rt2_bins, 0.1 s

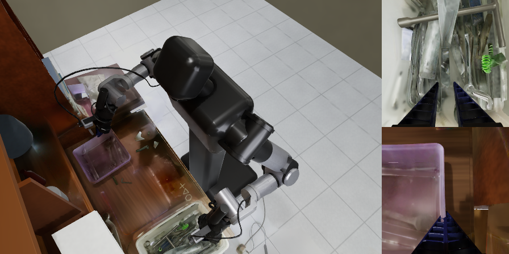R 386 -370 68, 60 3 -80, 4 -100 -1, 2. L 246 321 32, 47 -3 -88, -6 -100 0, 28. Camera 374 418 1239, -30 -40 -86, -80 60 0

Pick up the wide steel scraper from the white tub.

0 123 132 128 128 128 128 255 130 127 128 128 126 128 200
